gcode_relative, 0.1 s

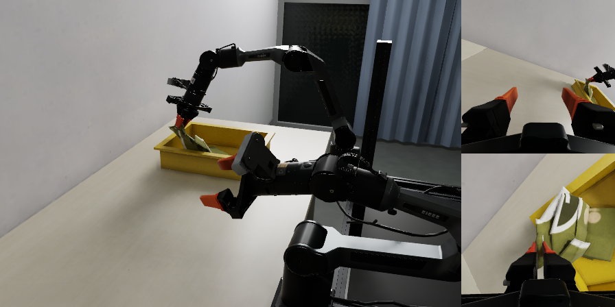R 494 -169 167, 39 19 -90, -47 -80 -38, 12. L 185 282 235, 96 -10 -27, 1 -93 37, 88. Camera -83 925 596, 32 -86 -40, -94 -35 1

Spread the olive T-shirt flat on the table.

T1 G91 G1 X-1.6 Y-2.1 Z6.2 A1.8 B-0.6 C-0.5 S0.0
T2 G91 G1 X0.0 Y0.0 Z0.0 A0.0 B0.0 C0.0 S88.1
